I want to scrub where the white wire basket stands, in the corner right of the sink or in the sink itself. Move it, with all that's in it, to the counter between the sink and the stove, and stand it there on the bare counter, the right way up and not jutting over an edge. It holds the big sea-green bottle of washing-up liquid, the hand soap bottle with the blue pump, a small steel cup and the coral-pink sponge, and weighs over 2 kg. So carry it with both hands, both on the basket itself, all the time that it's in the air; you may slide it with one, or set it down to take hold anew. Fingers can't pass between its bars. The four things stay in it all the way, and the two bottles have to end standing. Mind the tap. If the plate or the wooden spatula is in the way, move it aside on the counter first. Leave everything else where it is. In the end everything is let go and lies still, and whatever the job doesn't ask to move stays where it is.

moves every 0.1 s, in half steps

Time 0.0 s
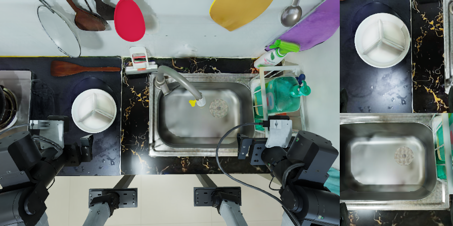C584 R569643249497588547600502502098 L435644246501589545600499501098

L506510506498500502500
L513518509496500504500
L525542520491500511486
L532558530487496517486
L524556527487494515493
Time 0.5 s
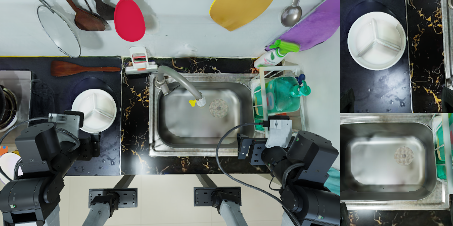C584 R569643249497588547600502502098 L441650250499591541600503497085

L518558527487490517486
L520558531487488521486
L528566534485490523494
L528572536485488523487
L526570534487486523487
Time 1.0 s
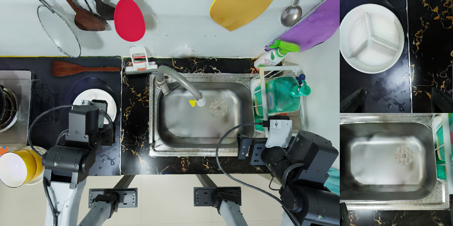C584 R569643249497588547600502502098 L449663256487594531599514496062

L526566534487486523493
L524568534489488523488
L522570537491488523488
L518570535491488523494
L506576532493490518495
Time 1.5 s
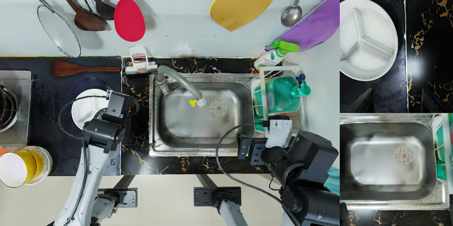C584 R569643249497588547600502502098 L456678263475594521596526498046

L494574530497492514500
L485566521499492512500
L487556513497494510500
L483548509499496508500
L482540507500496506500
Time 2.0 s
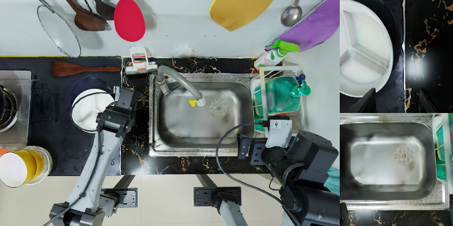C584 R569643249497588547600502502098 L456690268471593520595530499043

L482534503498498506500
L480530503498498506500
L478528503498498506500
L478526503496498506500
L480526503496498506500
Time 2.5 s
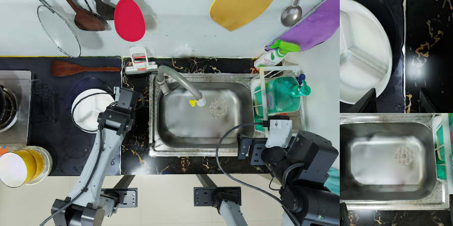C584 R569643249497588547600502502098 L455694269470593520595530500043

L480526503498498506500
L482522501
L482516499
L484512501
L484510501
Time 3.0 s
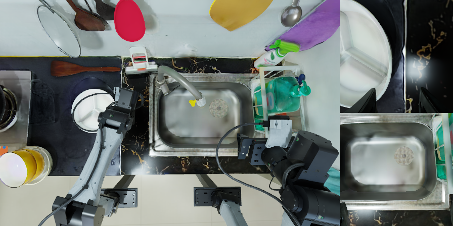C584 R569643249497588547600502502098 L454696269470593520595531501043

L486510501
L486510501
L486510501
L488508499
L492504499
hold
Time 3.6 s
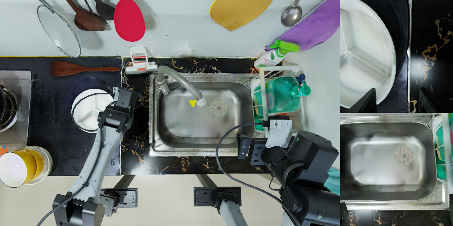C584 R569643249497588547600502502098 L453697269468593519594533501043

hold
hold
hold
L498508502
L494514504
L486534507
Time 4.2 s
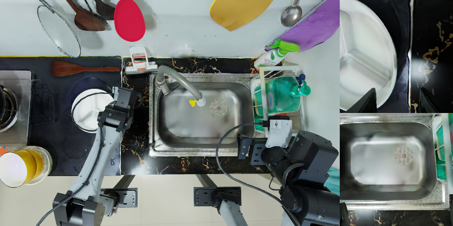C584 R569643249497588547600502502098 L452699270468592520594533502043

L480548507
L478558505
L480558503
L484552505
L486546505
